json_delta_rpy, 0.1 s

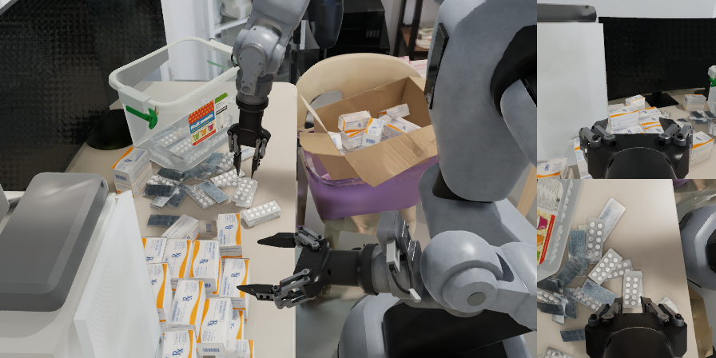R 461 -76 66, 10 12 -99, -97 22 -7, 31. L 416 335 238, 92 -26 -29, -27 -96 1, 90. Camera 365 849 847, 4 -76 -65, -100 -4 0

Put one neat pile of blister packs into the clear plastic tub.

{"right": {"position": {"x": 0.1, "y": -0.1, "z": -0.8}, "grip": 0.60}}
